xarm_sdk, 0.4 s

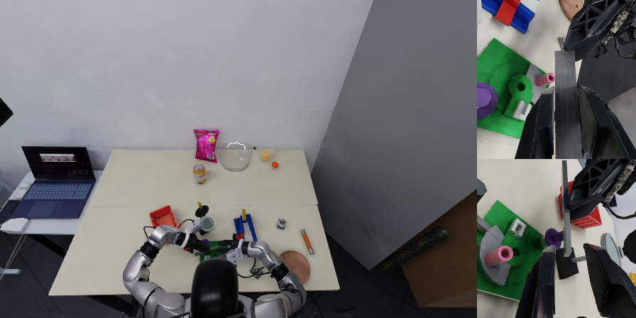R 253 16 127, 20 90 -39, 62 19 76, 24. L 245 66 130, -15 -85 -51, -70 -27 66, 20. Camera -107 -39 1089, 65 -2 -76, -2 -100 2
right.set_servo_cartesian([252.6, 16.0, 127.2, 116.9, -31.4, 152.9])
right.set_gripper_position(252)
left.set_servo_cartesian([245.3, 66.0, 129.7, 127.6, -33.8, -33.0])
left.set_gripper_position(204)

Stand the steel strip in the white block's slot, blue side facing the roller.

right.set_servo_cartesian([253.9, 25.2, 121.9, 116.9, -31.4, 153.2])
right.set_gripper_position(0)
left.set_servo_cartesian([245.4, 66.1, 129.8, 127.6, -33.9, -33.0])
left.set_gripper_position(0)
